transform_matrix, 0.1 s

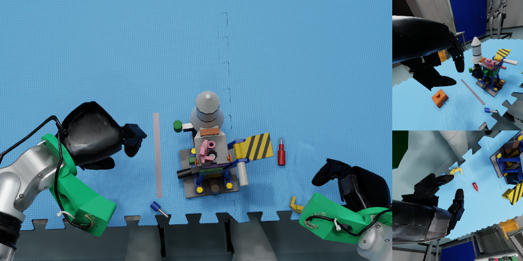R 232 -197 97, 11 49 -87, 99 -11 6, 30, tips -3 64 134, -4 102 133, -43 38 56. L 303 136 187, 8 -15 -99, -41 90 -17, 22, tips 11 -72 132, 9 -98 133, -37 -38 67. Camera 79 29 1040, 29 -2 -96, -7 -100 0
right matrix: 0.062 0.992 0.106 0.232 0.866 -0.106 0.488 -0.197 0.496 0.061 -0.866 0.097; gripper: 0.030; thumb: -0.003 0.064 0.134; index: -0.004 0.102 0.133; middle: -0.043 0.038 0.056
left matrix: -0.910 -0.407 0.079 0.303 -0.415 0.898 -0.147 0.136 -0.011 -0.167 -0.986 0.187; gripper: 0.022; thumb: 0.011 -0.072 0.132; index: 0.009 -0.098 0.133; middle: -0.037 -0.038 0.067

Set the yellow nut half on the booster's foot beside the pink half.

right matrix: 0.187 0.972 0.140 0.220 0.844 -0.232 0.483 -0.195 0.502 0.028 -0.864 0.081; gripper: 0.027; index: -0.004 0.103 0.133
left matrix: -0.873 -0.487 -0.015 0.304 -0.472 0.853 -0.221 0.159 0.120 -0.186 -0.975 0.191; gripper: 0.029
